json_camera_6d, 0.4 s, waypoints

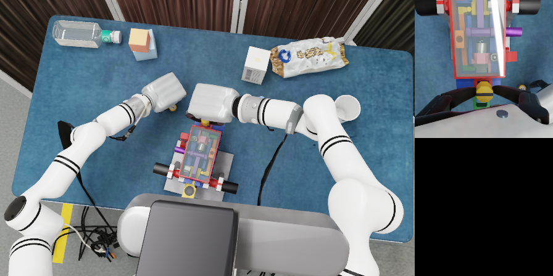R -4 -41 948, -7 40 91, -96 -26 5, 20, tips -10 79 128, -8 123 134, -15 88 81, -33 87 76, -52 92 73. L -105 -101 1117, 0 20 98, 78 -61 13, 35, tips -7 70 138, -6 126 145, 6 89 89, 23 90 84, 42 97 82. Camera 1105, 0 -21 -98
{"right": {"position": [-0.004, -0.041, 0.948], "rotation": [-0.260, 0.876, -0.406, -0.963, -0.264, 0.046], "gripper": 0.020, "thumb": [-0.010, 0.079, 0.128], "index": [-0.008, 0.123, 0.134], "middle": [-0.015, 0.088, 0.081], "ring": [-0.033, 0.087, 0.076], "little": [-0.052, 0.092, 0.073]}, "left": {"position": [-0.105, -0.101, 1.117], "rotation": [-0.625, -0.765, 0.153, 0.780, -0.613, 0.125], "gripper": 0.035, "thumb": [-0.007, 0.070, 0.138], "index": [-0.006, 0.126, 0.145], "middle": [0.006, 0.089, 0.089], "ring": [0.023, 0.090, 0.084], "little": [0.042, 0.097, 0.082]}}

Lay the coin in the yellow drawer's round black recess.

{"right": {"position": [-0.003, -0.040, 0.953], "rotation": [-0.256, 0.867, -0.427, -0.962, -0.270, 0.028], "gripper": 0.009, "thumb": [-0.010, 0.079, 0.128], "index": [-0.008, 0.123, 0.134], "middle": [-0.015, 0.088, 0.081], "ring": [-0.033, 0.087, 0.076], "little": [-0.052, 0.092, 0.073]}, "left": {"position": [-0.103, -0.091, 1.141], "rotation": [-0.615, -0.771, 0.164, 0.788, -0.602, 0.129], "gripper": 0.041, "thumb": [-0.007, 0.070, 0.138], "index": [-0.006, 0.126, 0.145], "middle": [0.006, 0.089, 0.089], "ring": [0.023, 0.090, 0.084], "little": [0.042, 0.097, 0.082]}}
